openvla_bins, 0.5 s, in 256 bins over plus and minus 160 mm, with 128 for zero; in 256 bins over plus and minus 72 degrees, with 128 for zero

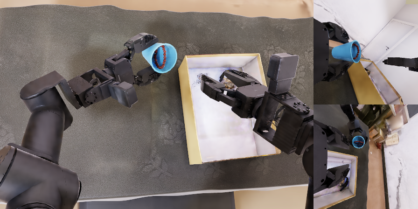R 150 -76 730, -45 -50 74, 89 -18 42, 62. L 8 -149 801, 78 -48 41, 19 80 57, 63. Camera 856, 18 -25 -95

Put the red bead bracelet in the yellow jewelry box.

53 115 121 116 123 135 153 128 128 128 128 128 128 159
